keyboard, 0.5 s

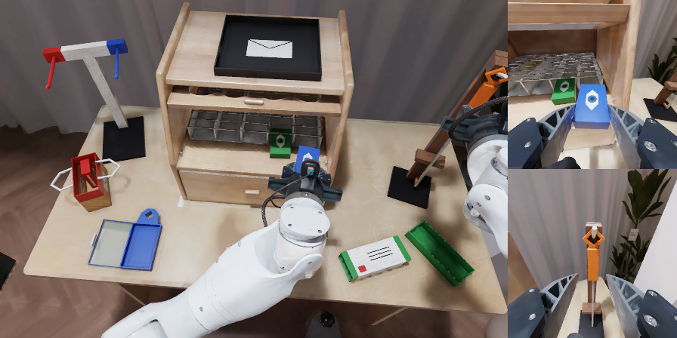R 435 450 437, 36 30 88, 93 0 -38, 46. L 117 603 407, 19 45 87, 98 0 -21, 50. Camera 821, 0 83 56, 100 0 0

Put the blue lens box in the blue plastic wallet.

R> z2 L> a1 r3 s2 e1 x11
